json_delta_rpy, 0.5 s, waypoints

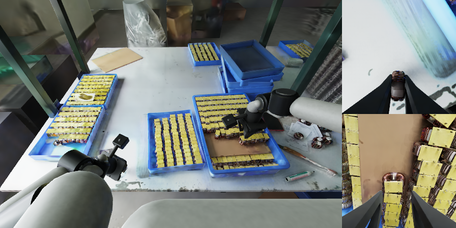R 488 -220 107, 0 0 -100, 98 22 0, 35. L 383 260 40, 44 -24 -87, -47 -88 1, 16. Base. Camera 64 64 643, 71 1 -71, 0 -100 -1

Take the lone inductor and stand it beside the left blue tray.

{"right": {"position": {"x": -0.7, "y": 0.0, "z": -1.4}}, "left": {"position": {"x": 2.2, "y": 1.9, "z": -2.4}, "rotation": {"roll": 0.4, "pitch": -0.5, "yaw": 0.1}, "grip": 0.10}, "base": {"forward": -0.1, "left": -0.1, "turn_left": 0.0}}
